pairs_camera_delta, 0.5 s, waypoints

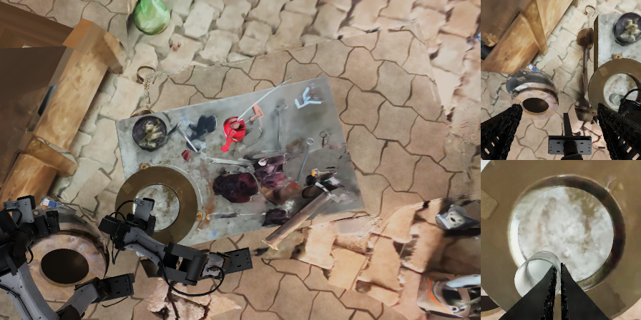R -347 214 1378, 9 -19 98, 98 21 -5, 8. L -619 180 1136, -11 -26 96, 98 -21 6, 94. Camera 1457, 0 -18 -98

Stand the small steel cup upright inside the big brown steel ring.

R: position x=-4 y=+2 z=+22 rotation rx=+1.8 ry=+0.2 rz=+0.4 grip=-8 | L: position x=+0 y=+0 z=+0
